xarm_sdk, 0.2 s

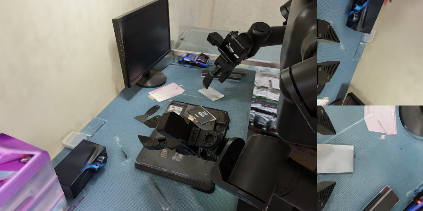R 265 -343 53, 32 -21 -92, -55 -83 -1, 91. L 368 162 147, 84 -32 -44, -6 -86 50, 37. Camera 144 630 604, 30 -76 -58, -93 -37 0
right.set_servo_cartesian([264.8, -342.9, 52.7, -179.7, -22.6, -33.5])
right.set_gripper_position(719)
left.set_servo_cartesian([368.4, 161.8, 146.5, 131.1, -48.2, 36.4])
left.set_gripper_position(291)

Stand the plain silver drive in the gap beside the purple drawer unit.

right.set_servo_cartesian([269.2, -347.1, 26.4, -180.0, -22.3, -33.8])
right.set_gripper_position(712)
left.set_servo_cartesian([368.4, 161.8, 146.5, 131.0, -48.2, 36.4])
left.set_gripper_position(281)
